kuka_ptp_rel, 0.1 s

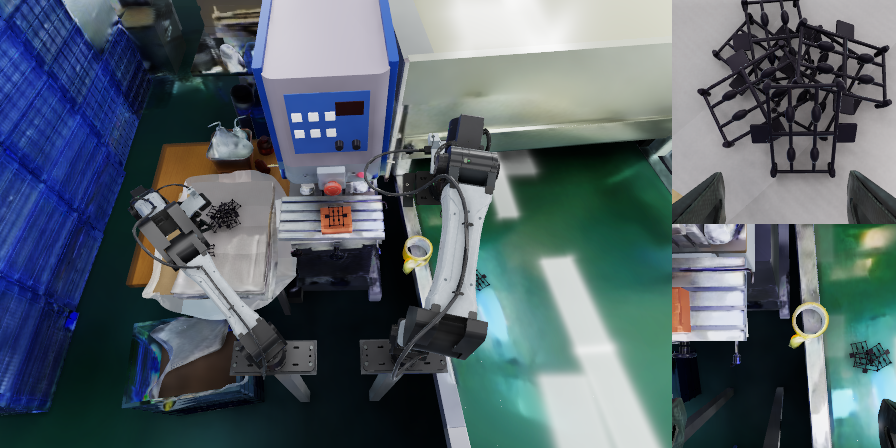R joints -13 77 97 -84 -6 -11, 273 -206 477, 46 0 -89, -1 -100 0, 98. L joints 43 153 122 -55 35 89, 438 436 123, 43 -39 -81, -72 -69 -5, 61. Camera -180 -4 1106, 52 1 -85, -1 -100 -1

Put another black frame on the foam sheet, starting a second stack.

L: PTP_REL {A1 0.00, A2 -0.05, A3 -0.06, A4 -0.01, A5 0.07, A6 0.06}
L: GRIP(60.6)
